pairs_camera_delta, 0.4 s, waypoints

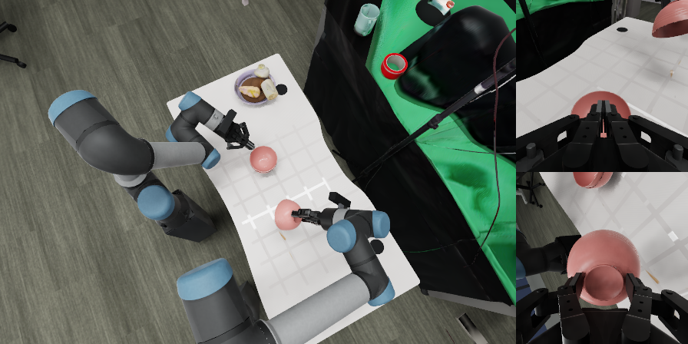R 150 156 1052, -67 3 74, 69 39 61, 50. L -31 -103 1174, 76 51 40, -45 86 -25, 2. Camera 1267, -1 -28 -96

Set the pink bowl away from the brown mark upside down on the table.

R: position x=-34 y=+88 z=+38 rotation rx=-11.5 ry=+35.6 rz=-9.2 grip=-39 | L: position x=-48 y=-13 z=+72 rotation rx=+5.9 ry=-10.9 rz=+3.6 grip=-2
